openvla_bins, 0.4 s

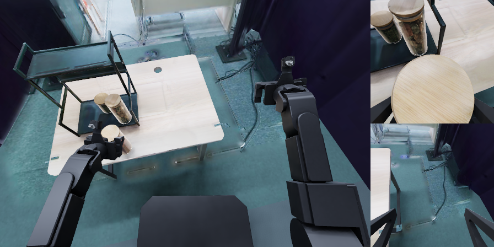R 304 -130 571, 12 -47 87, 98 -6 -16, 99. L -269 55 621, 10 -36 93, 99 9 -8, 65. Base. Camera 715, -2 -47 -88

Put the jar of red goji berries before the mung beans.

128 128 128 128 128 128 253 110 111 133 129 133 135 62 128 128 128
